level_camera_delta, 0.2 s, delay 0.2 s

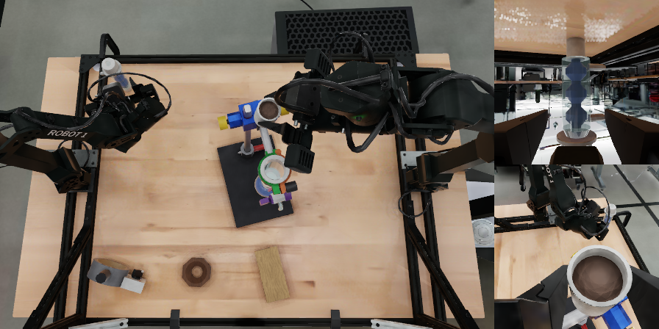R 31 528 203, -80 56 23, 21 -10 97, 38. L -350 859 408, -32 34 88, -94 -1 -34, 57. Camera 949, -1 98 21, 100 1 0

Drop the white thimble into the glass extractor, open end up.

R506510477497494497462 L500500500500500500501
